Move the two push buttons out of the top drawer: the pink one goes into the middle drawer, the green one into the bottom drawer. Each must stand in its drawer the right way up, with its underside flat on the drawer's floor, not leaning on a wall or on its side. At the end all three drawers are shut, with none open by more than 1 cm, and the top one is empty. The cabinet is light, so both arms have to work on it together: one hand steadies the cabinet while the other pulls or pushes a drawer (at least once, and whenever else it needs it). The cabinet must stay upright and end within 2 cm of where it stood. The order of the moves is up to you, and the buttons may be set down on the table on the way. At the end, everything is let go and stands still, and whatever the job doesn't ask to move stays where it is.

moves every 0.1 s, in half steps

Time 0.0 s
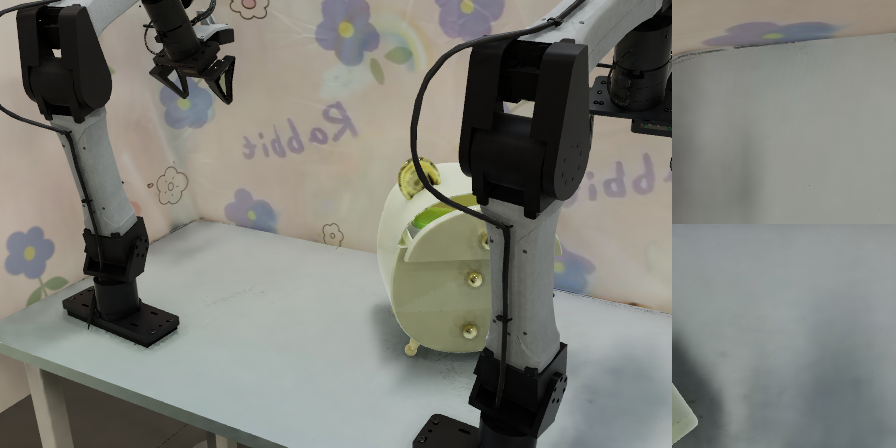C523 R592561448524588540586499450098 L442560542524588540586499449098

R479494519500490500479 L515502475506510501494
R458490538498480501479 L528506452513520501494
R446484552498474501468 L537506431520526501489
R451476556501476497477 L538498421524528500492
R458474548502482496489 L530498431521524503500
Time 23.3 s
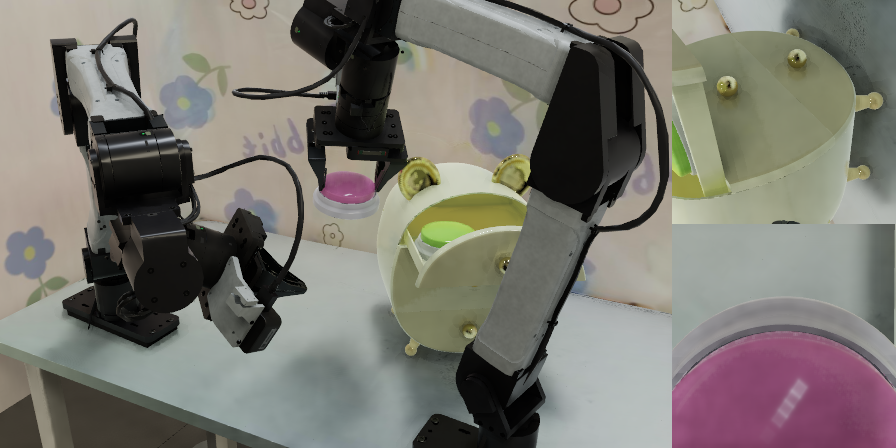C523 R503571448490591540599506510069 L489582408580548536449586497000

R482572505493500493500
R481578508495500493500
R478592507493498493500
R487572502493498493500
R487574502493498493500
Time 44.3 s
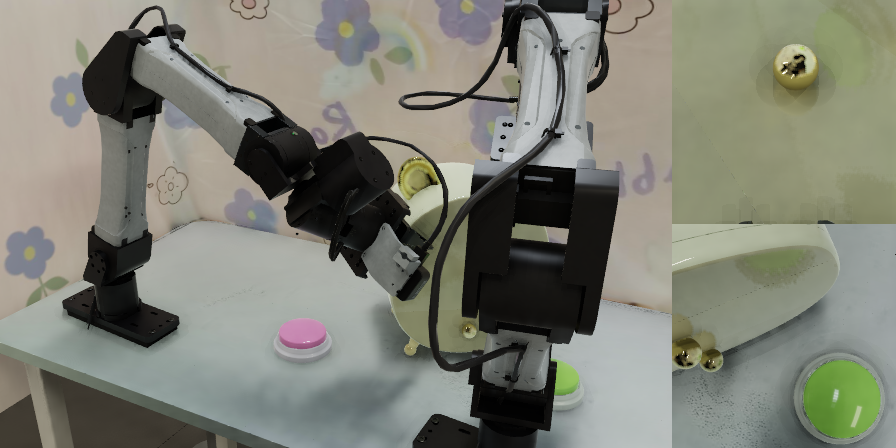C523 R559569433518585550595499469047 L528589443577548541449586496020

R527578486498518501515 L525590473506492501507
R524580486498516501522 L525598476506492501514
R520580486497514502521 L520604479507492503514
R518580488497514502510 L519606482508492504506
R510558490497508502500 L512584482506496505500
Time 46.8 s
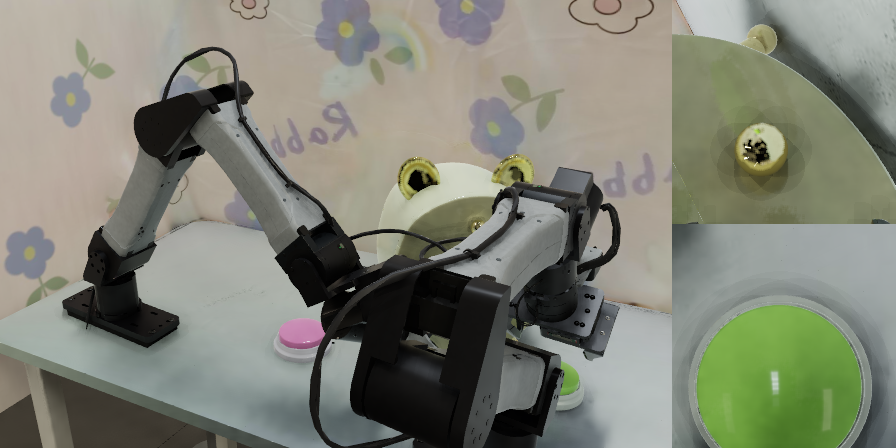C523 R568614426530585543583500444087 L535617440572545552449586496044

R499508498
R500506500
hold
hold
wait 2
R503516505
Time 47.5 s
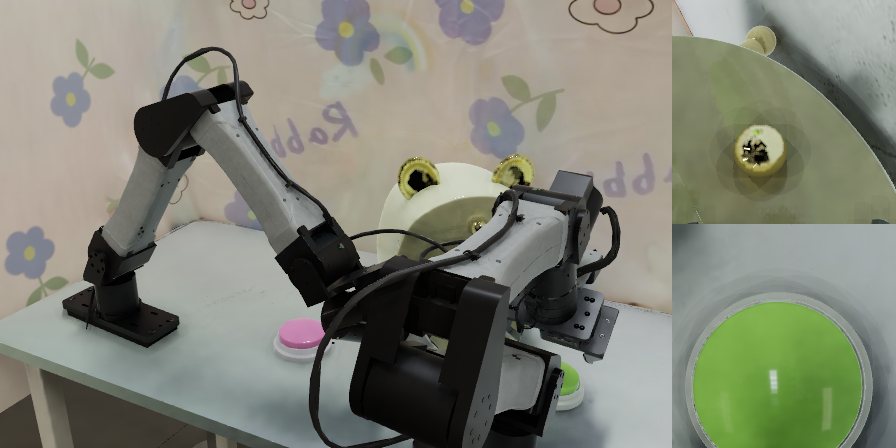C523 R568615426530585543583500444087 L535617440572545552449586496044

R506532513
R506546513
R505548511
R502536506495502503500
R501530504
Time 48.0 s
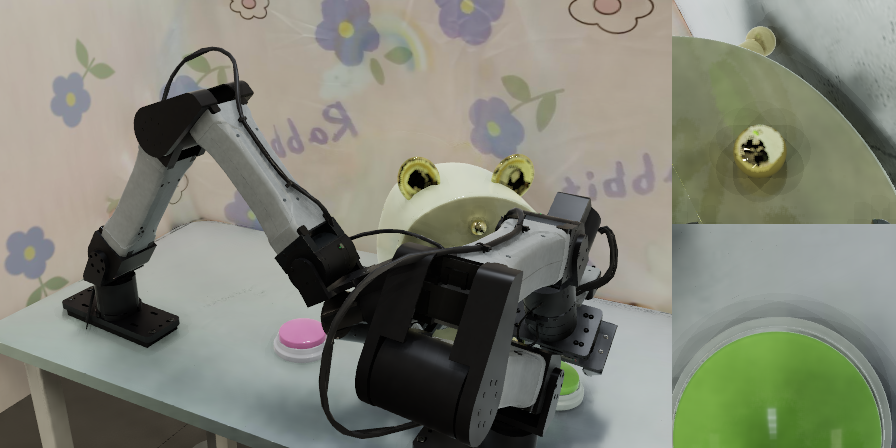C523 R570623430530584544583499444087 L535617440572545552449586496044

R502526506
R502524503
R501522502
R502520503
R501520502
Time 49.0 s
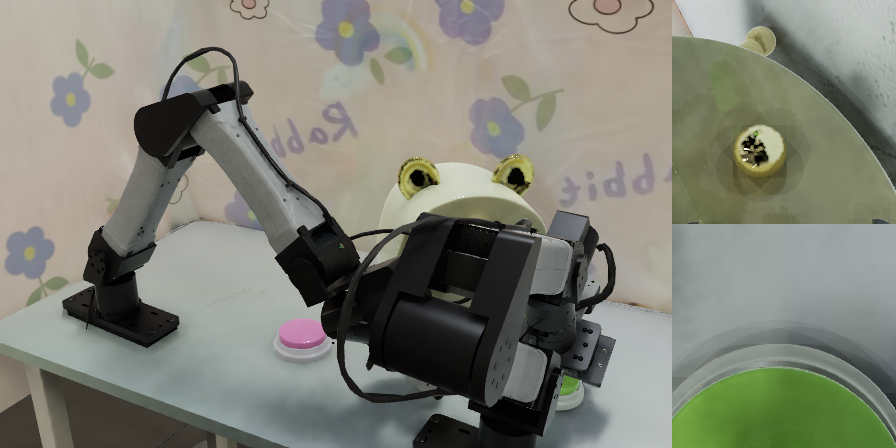C523 R572629432530585544583499444087 L535617440572545552449586496044

R498506497
R499504498
R499504498
R499504498
hold
hold
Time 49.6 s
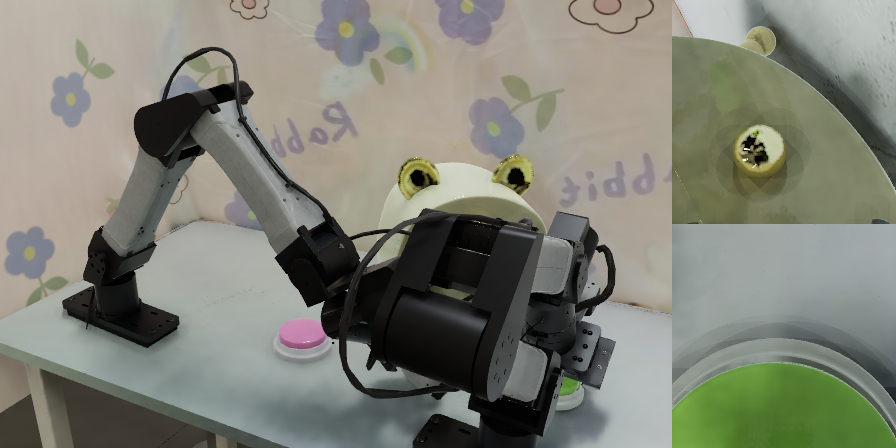C523 R572630432530585543582499443087 L535617440572545552449586496044

hold
hold
R498500501500500500494
R500500500500500500494
R500500500500500500488
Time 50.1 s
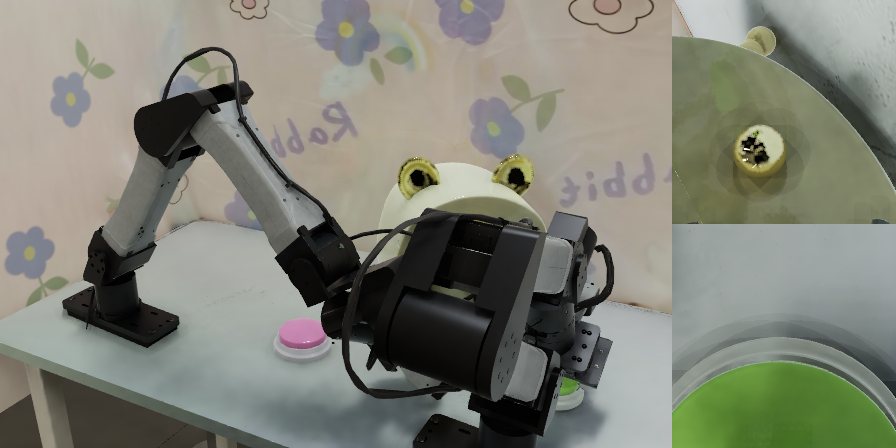C523 R572630432530585543582499443080 L535617440572545552449586496044

R500500500500500500488
R500500500500500500488
R500500500500500500488
R500500500500500500488
R500500500500500500494
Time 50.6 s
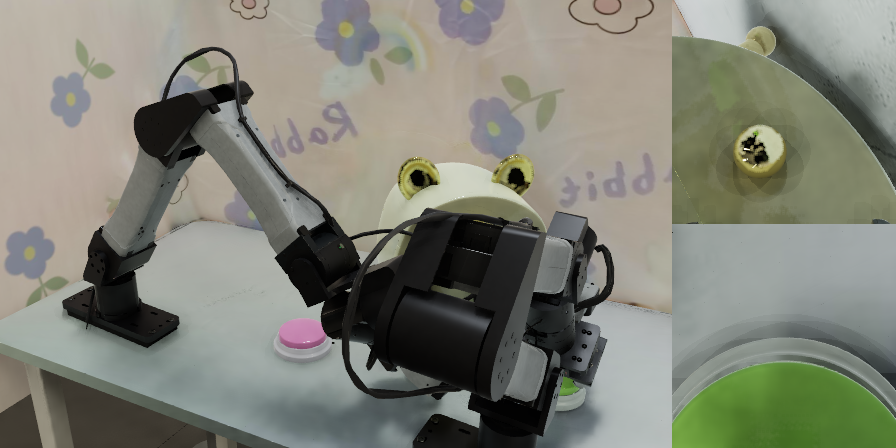C523 R572630432530585543582499443069 L535617440572545552449586496044

R500500500500500500494
R500500500500500500494
R500500500500500500504
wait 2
R504488499 L520506508
R508474502500502500500 L540512516
R532476507500508500500 L552518523
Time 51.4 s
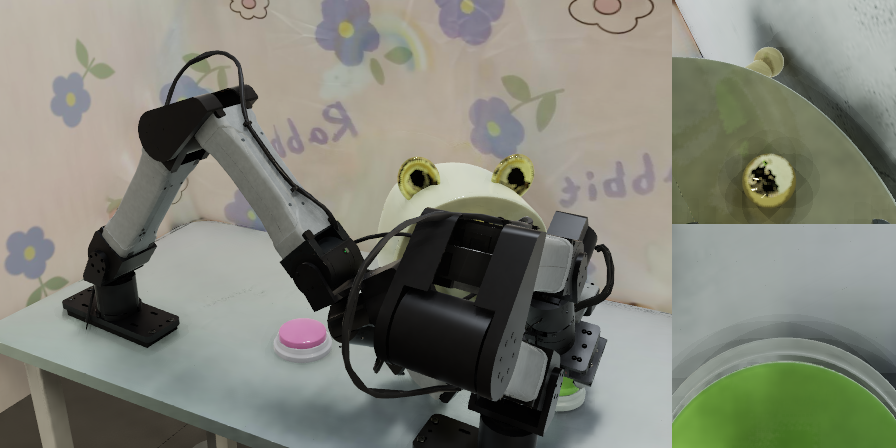C523 R572630432530586542582500443069 L539618440574545551450587496044

R556476515502514499500 L556522536
R572480521502518496500 L543518538
R576480523502516496500 L530514533
R579480523504516495500 L520512530
R578482522504516495500 L518510529
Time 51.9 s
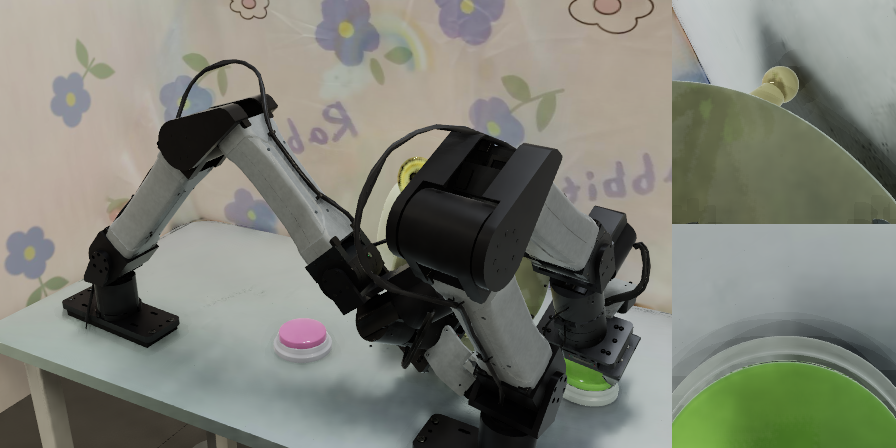C523 R585630435535586536573500432069 L547621446573545551450587496044

R557482517502510496500 L511512526
R551482514502510496500 L504512519
R552484513502510496500 L499512513
R555482513502512496500 L497510509
R546482510502510496500 L497510509
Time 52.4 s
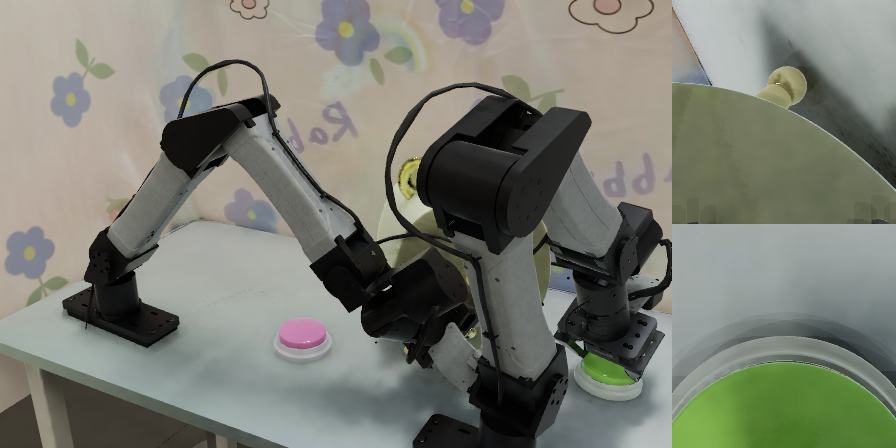C523 R593630437536587534568500427069 L548621447573545551450586496044

R539486507502508496500 L497510509
R538486506502508496500 L497510509
R537488504502510496500 L495508506
R534488503502510496500 L495506503
R534488503501510497500 L498504501
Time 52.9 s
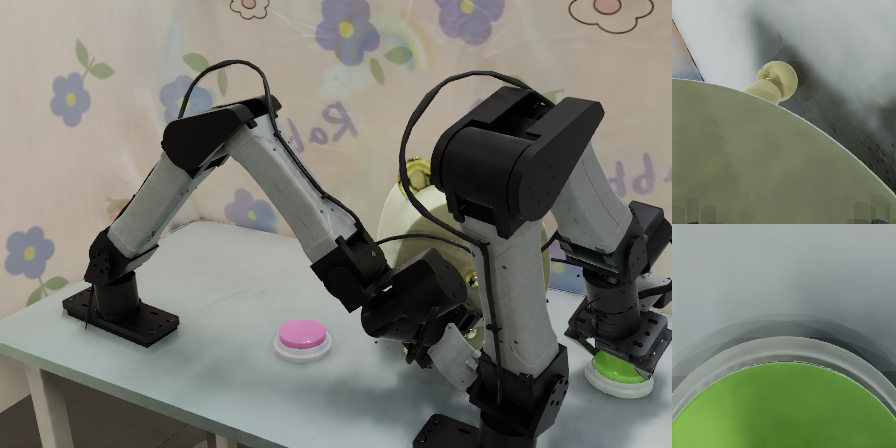C523 R597630438538587533566500425069 L548622448573545551449586496044

R534488503501510497500
R531488503501508497500
R524488500501508497500
R522488500501506497500
R519488499502506496500
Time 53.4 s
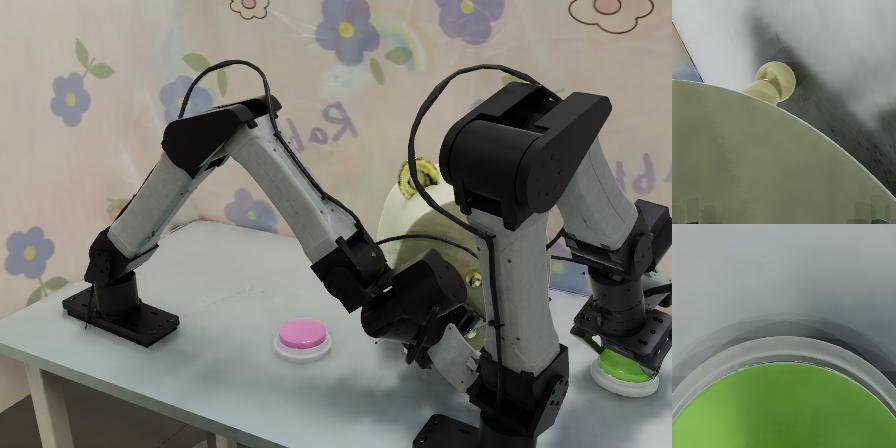C523 R599630439538587532565500424069 L548622448573546551449586496044

R519488499502506496500
R518488498501504497500
R518488498
R514488500
R511488502
R508488504
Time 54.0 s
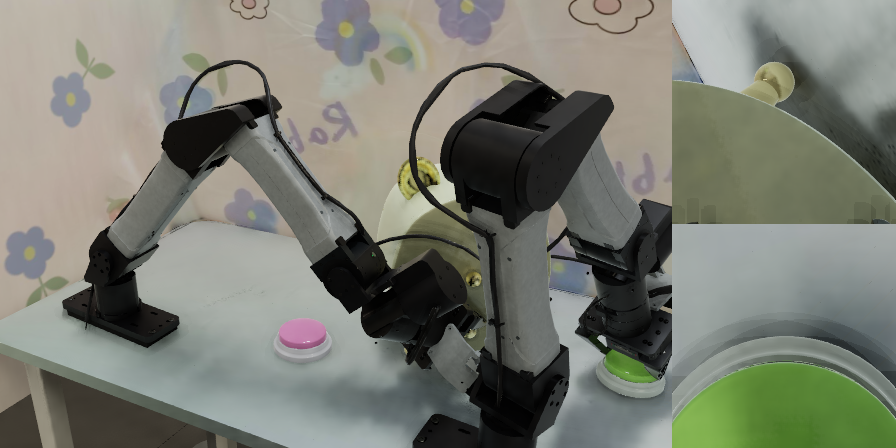C523 R601630438540587531563499422069 L548623448573546551449586496044

R506490505
R503494505
R499496503
hold
hold
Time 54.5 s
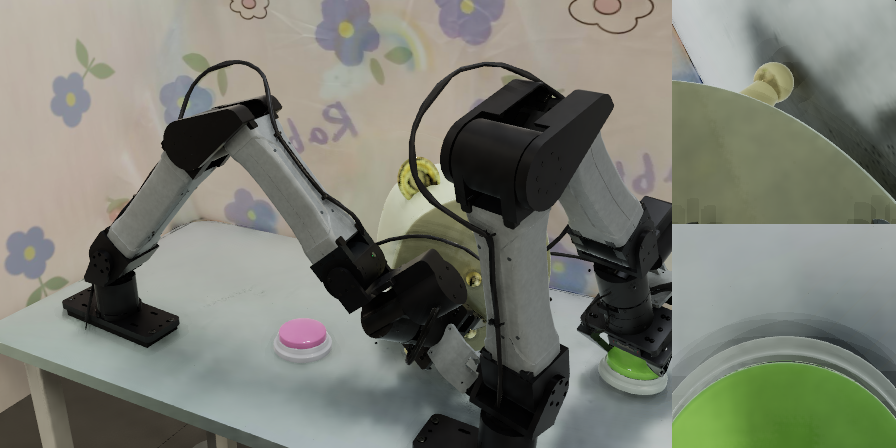C523 R602629438540586531563499422069 L548623448573546551449586496044

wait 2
L500498500502502489500
L500496500501502477500
L495498503506500469496
L492498506510500464500
L489504505514498471495
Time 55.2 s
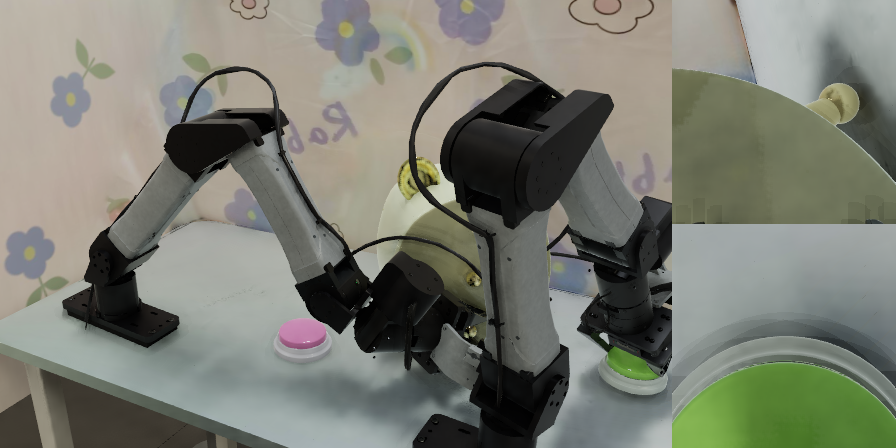C523 R602629438540586531563499422069 L550621448583527548473596492040

L485510506518498480500
L485510506516496491500
L485508506513496501500
L489502505509496503500
L492496503506496501500
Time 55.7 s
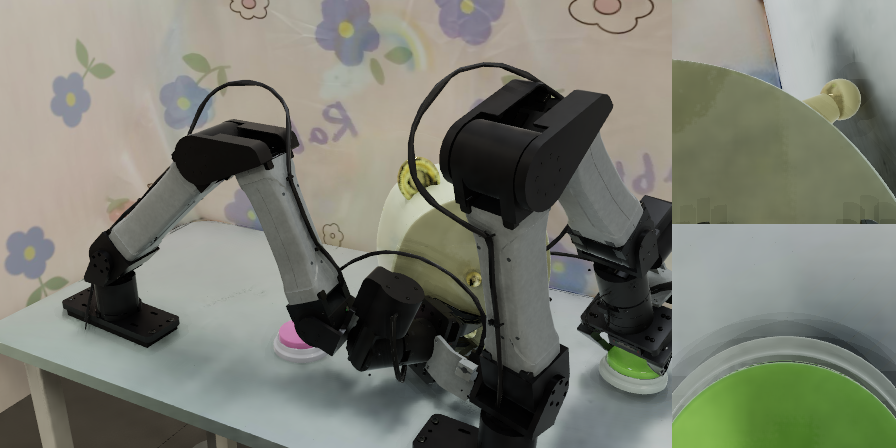C523 R602628438540586531563499422069 L548622448585519549479598498039

L494496502503496501494
L494496502502496499494
L494496502502496499488
L494496502502496499488
L497496502502496499488
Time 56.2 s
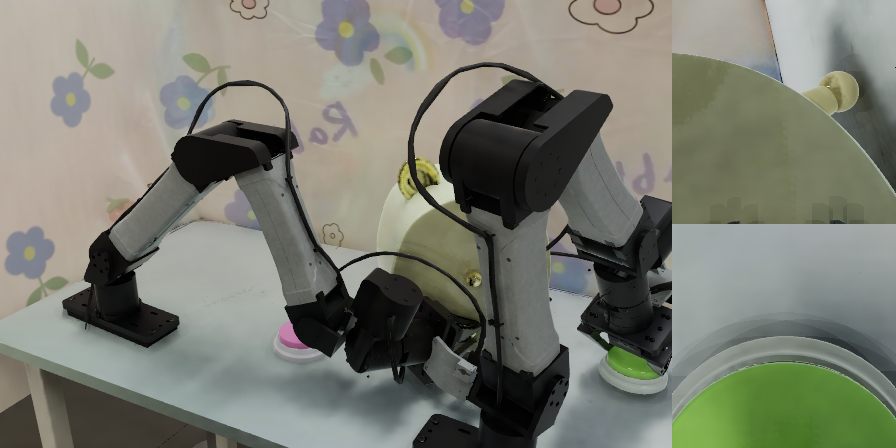C523 R602628438540586531563499422069 L548622448585518550479598499022

L499496503500498500488
L499498503500498500489
L500498500500498500494
L500498500500498500494
L502498489500498500494
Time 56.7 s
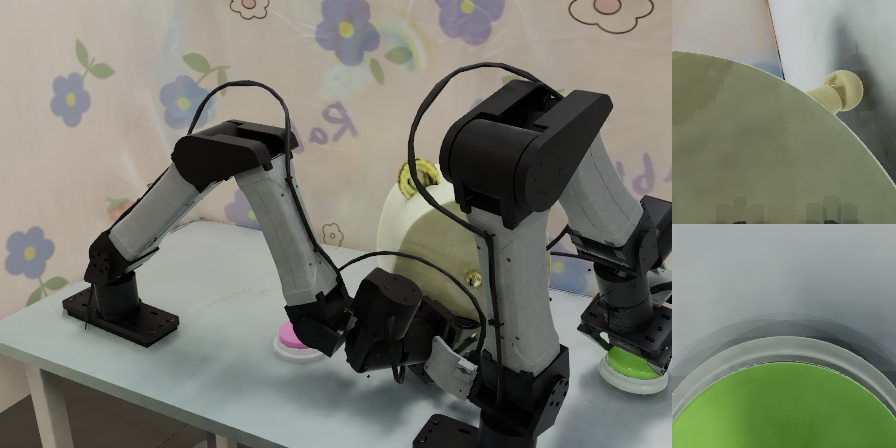C523 R602628438540586531563499422069 L548622448584518550480598499020

L503498476500498500504
L504498481
L506498474
L508498466
L507498461
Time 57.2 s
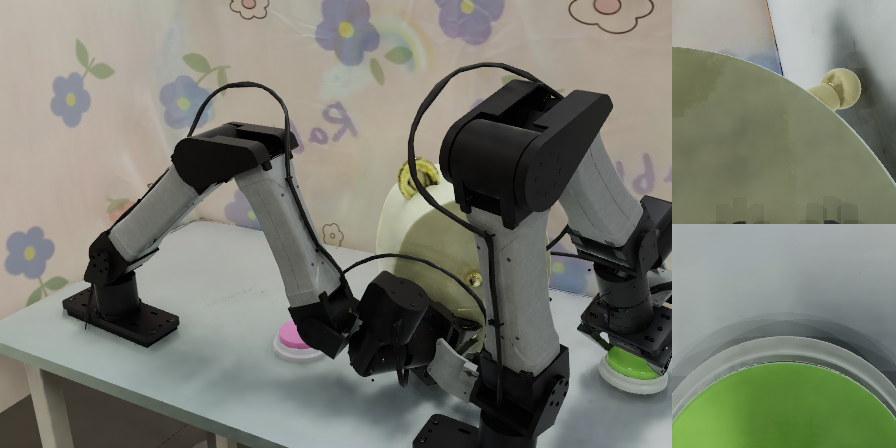C523 R602628438540586531563499422069 L548622447582519553479598499020

L507498464499506498500
L508498466499506498500
L508498463499506498500
L508498458499506498500
L508498458498506497500
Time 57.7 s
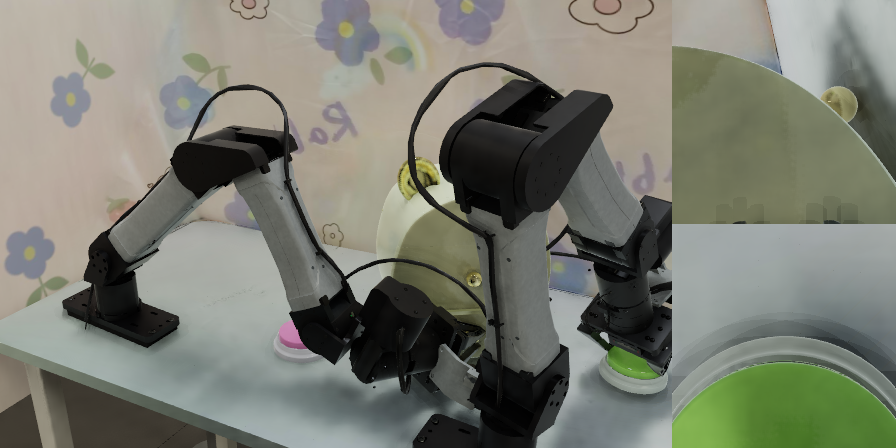C523 R602628438540586531563499422069 L548622444582518554479598499020

L508498463498506497500
L509500470499506498500
L508498473499508498500
L507498476497508499500
L507500476497508499500
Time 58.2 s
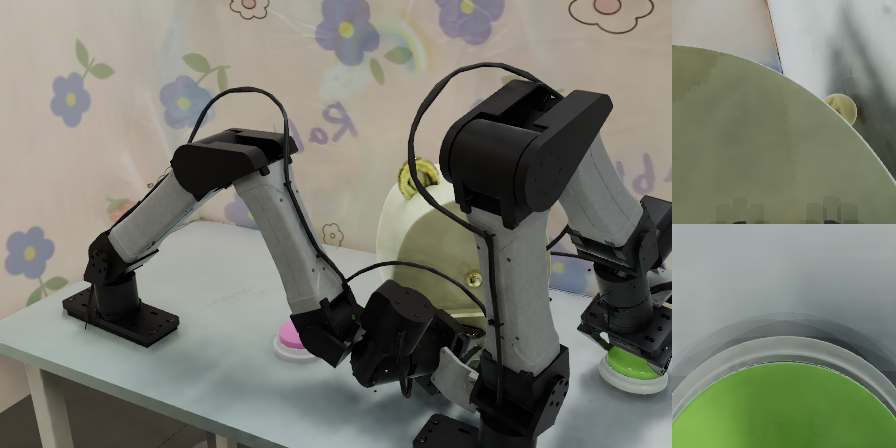C523 R602628438540586531563499422069 L548622443582518554479598499020

L507498476497508499500
L507498476499508498500
L508500480497508499500
L506500484497506499500
L507500488497506499500
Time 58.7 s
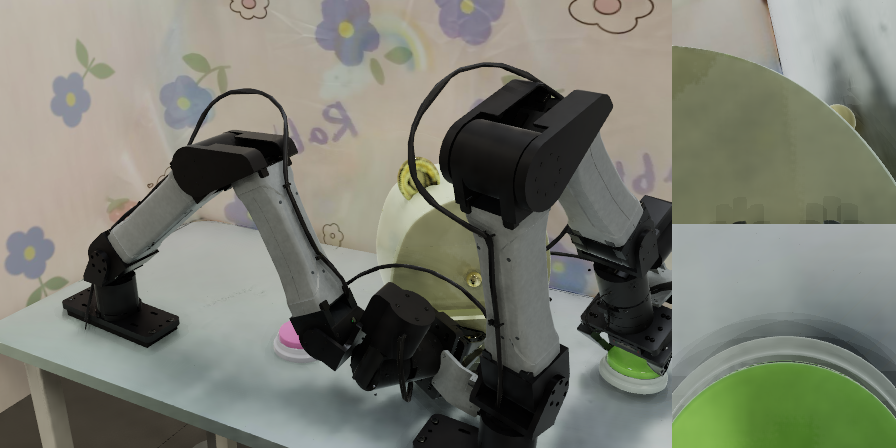C523 R602628438540586531563499422069 L548622441583518554479598499020

L506498491
L505500494
L505500494
L504500495
L504500495
L504500495
L505500497
L503500498
L503500498
hold
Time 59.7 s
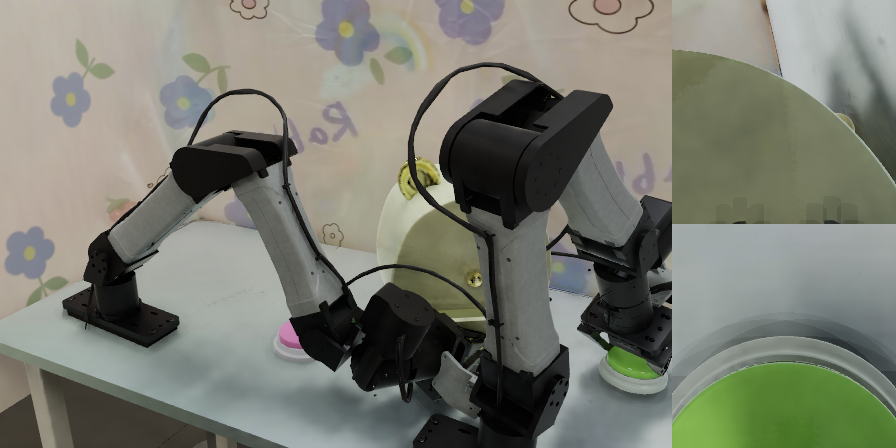C523 R602628438540586531563499422069 L549622440583518552479598499020

hold
hold
hold
hold
L499500503500498500518
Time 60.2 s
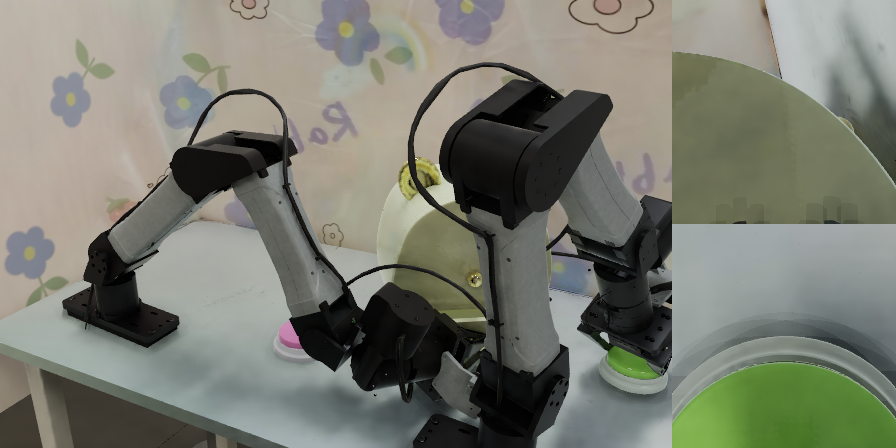C523 R602628438540586531563499422069 L549622440584518551479598499023

L499500503500498500518
L497500507502496499510
L491500516503492501500
L491502516504492499500
L491502516504492499500
L490502514503492501500
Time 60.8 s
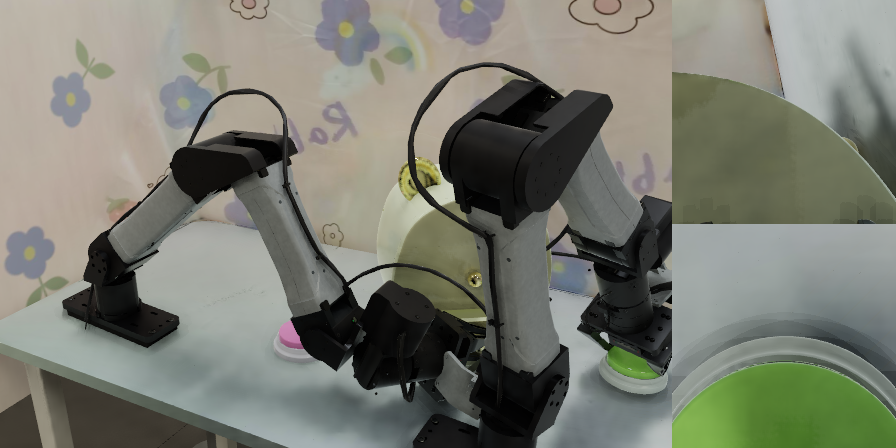C523 R602628438540586531563499422069 L550621439585518549480598498037

L492504513503494501500
L473500504
L454498497
L432486489498504501494
L419466480494508499494
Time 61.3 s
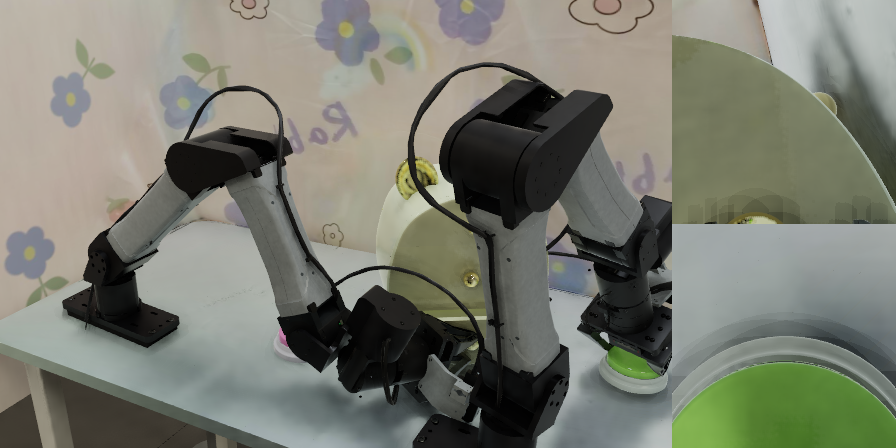C523 R602628438540586531563499422069 L543623441583519552478597501033

L436470478493508497492
L435470462492518496488
L430470465492524498488
L426466473491524501488
L435464476487532499490
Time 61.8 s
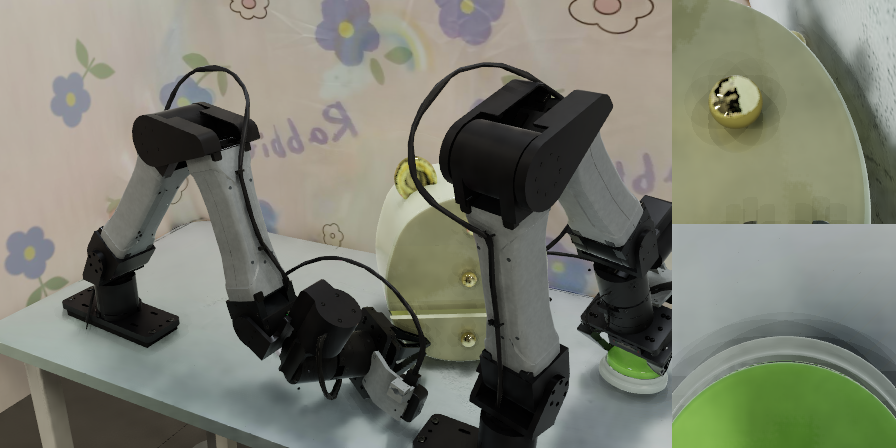C523 R602628438540586531563499422069 L527621439587521544475597503012

L443460481481540496493
L446466488480546499500
L449474486482550502500
L471478496485548503495
L488482503487542502495
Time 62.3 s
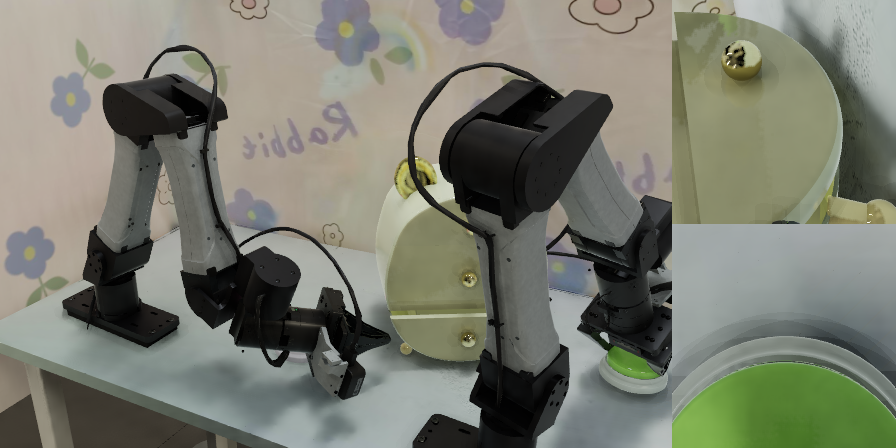C523 R602628438540586531563499422069 L516619441595525521474597499000

L502482513488536501500
L505482507491532501500
L504480499492528498500
L505476497492524496504
L504478499493522497500
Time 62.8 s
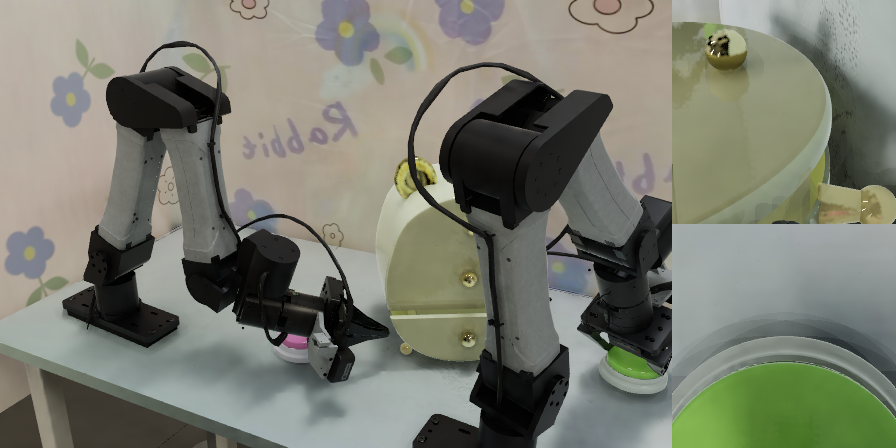C523 R602628438540586531563499422069 L516620446595529508471596499000

L504478502493520497500
L504474502492518496500
L504474499494516495500
L503474493494514495500
L502472492494512495500
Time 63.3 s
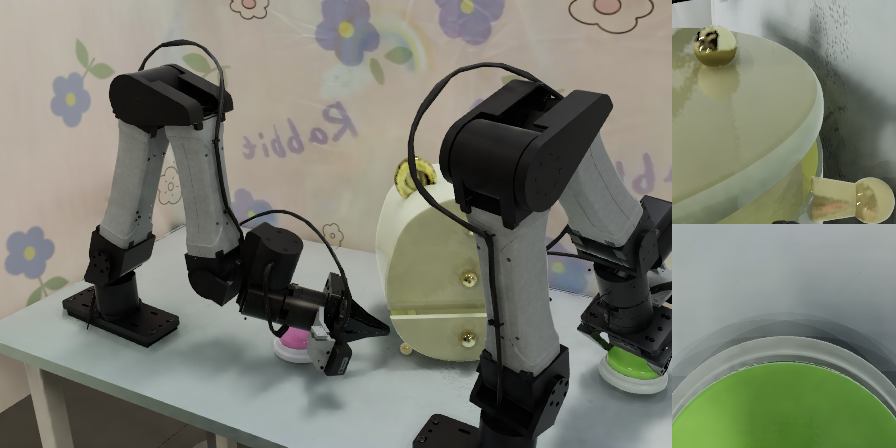C523 R602628438540586531563499422069 L516621448595530502470595499000

L502472492494510495500
L503472493495508493500
L501474494495506493500
L501474494495506493500
L501478494495504493500
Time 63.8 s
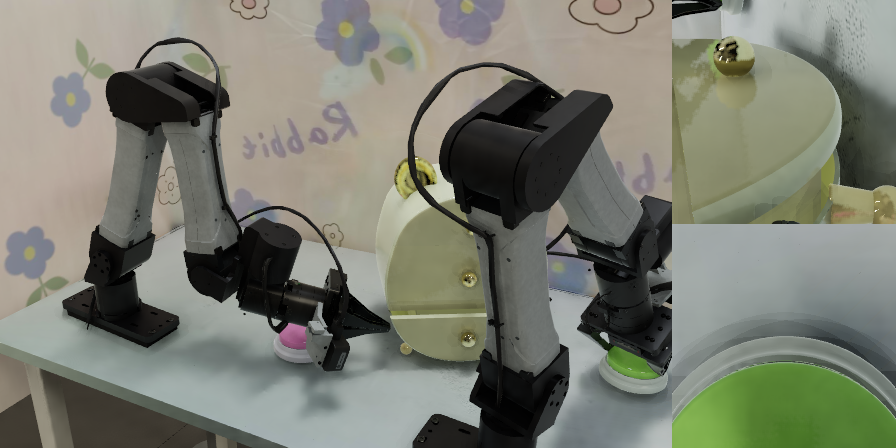C523 R602628438540586531563499422069 L517618447596528499472596498000

L501486497
hold
hold
hold
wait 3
L502502506500502500500
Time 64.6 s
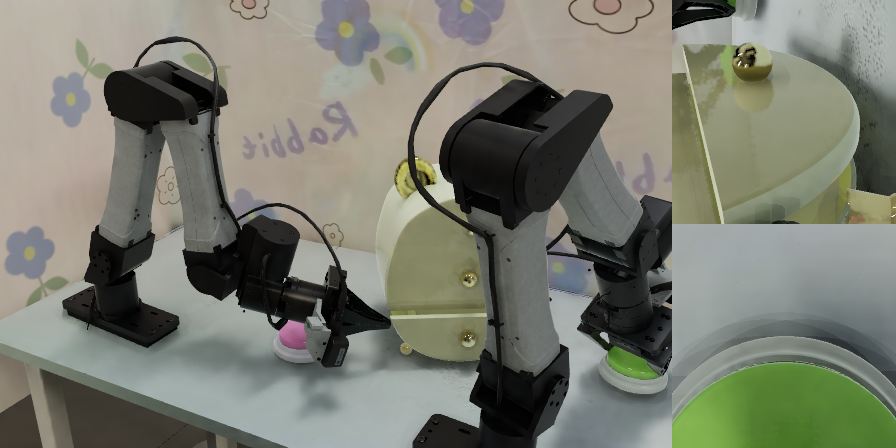C523 R602628438540586531563499422069 L517617447596527498473596498000

L501504512500506500500
L502508511501508502500
L505512504501510502500
L511510498501508502500
L511514495502506503500
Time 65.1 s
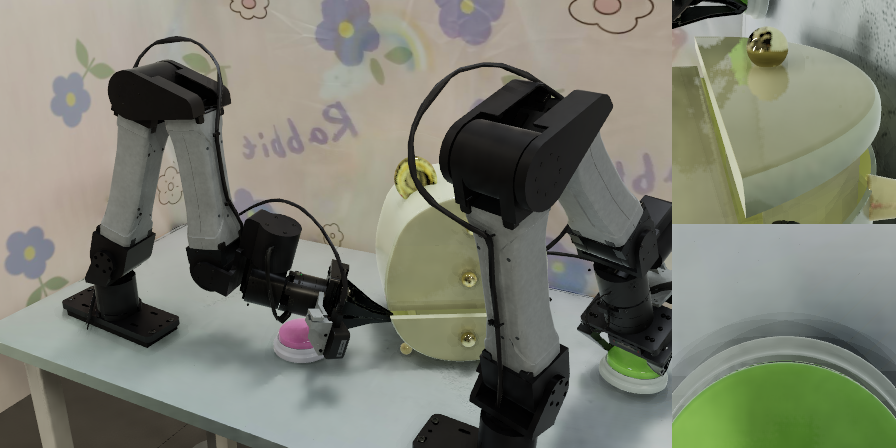C523 R602628438540586531563499422069 L518616449597525495475597498000

L508518494502504506500
L508518494
L508516494
L508514494
L509514496
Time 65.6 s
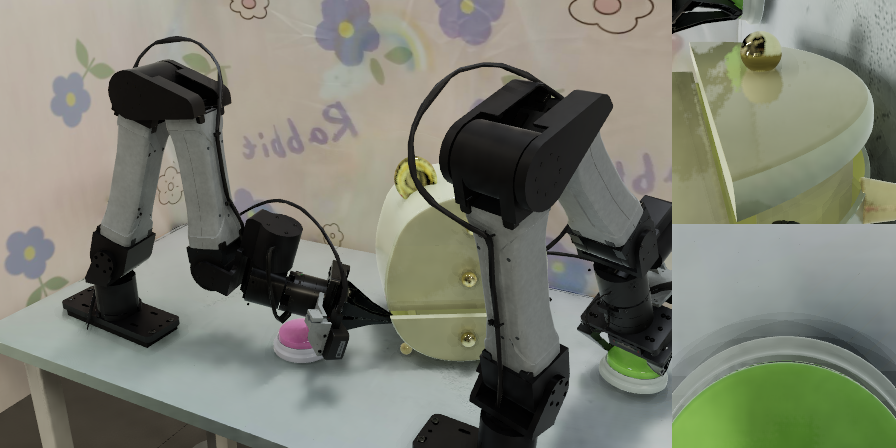C523 R602628438540586531563499422069 L518617449596526494474596498000

L509512496
L508514497
L502512499
L500508500
hold
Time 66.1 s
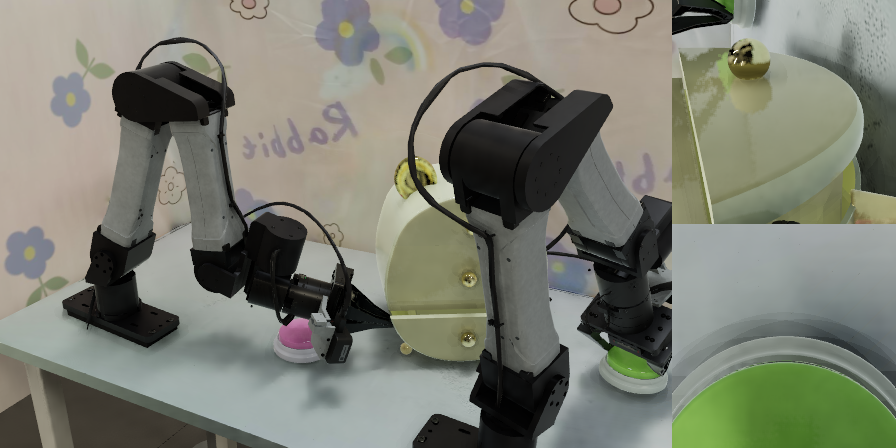C523 R602628438540586531563499422069 L519618449596528494472596499000

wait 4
L504500495
L508500490
L510500486
L511498480
L511496478
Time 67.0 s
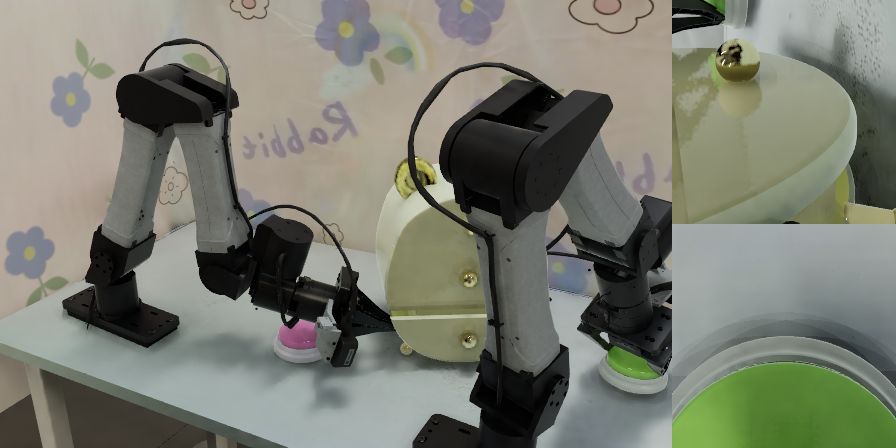C523 R602628438540586531563499422069 L521620448596529495471596499000

L512494472
L508492458
L504490446
L503490440
L501490441497500495500
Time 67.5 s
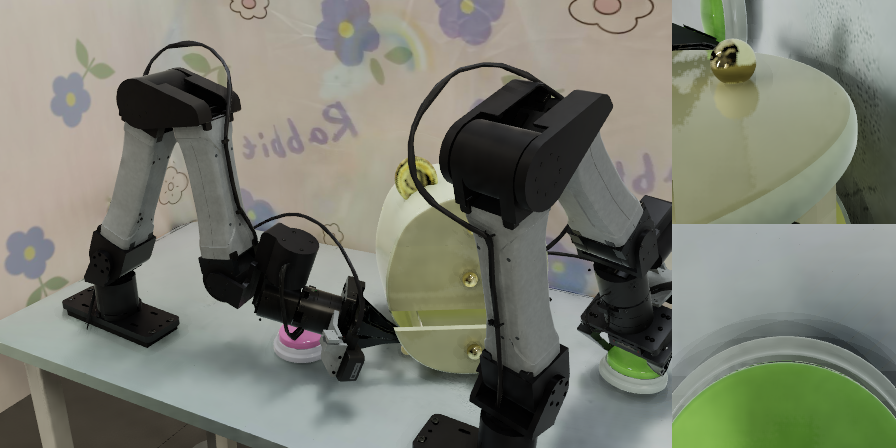C523 R602628438540586531563499422069 L522620441595529494471596501000

L502490443497498495500
L501490448495498496500
L499490460495498496500
L499490467495498496500
L499490467
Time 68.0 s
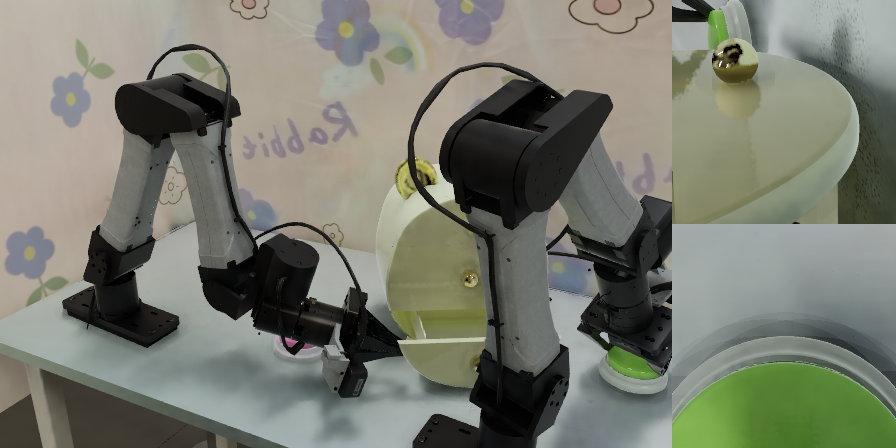C523 R602628438540586531563499422069 L523620434596529495471596501000

L499490467
L499492467
L499492470
L499492470
L499492470
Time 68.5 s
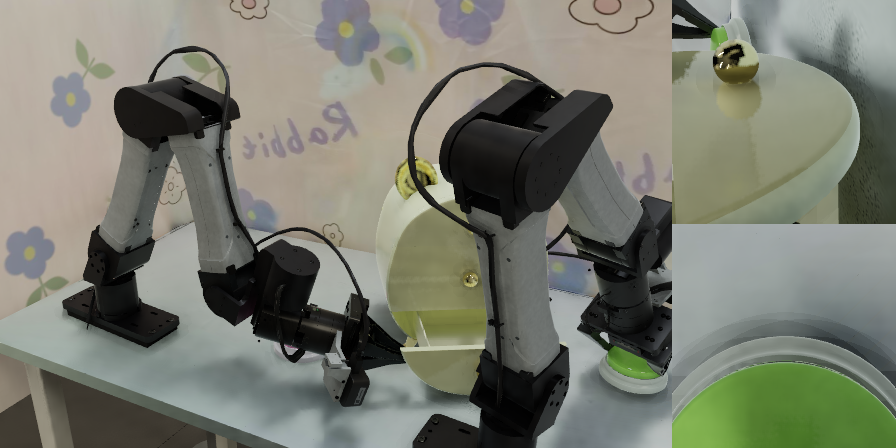C523 R602628438540586531563499422069 L523620430596528494472596501000

L497492475
L496492481
L497492485
L496492483
L496492483
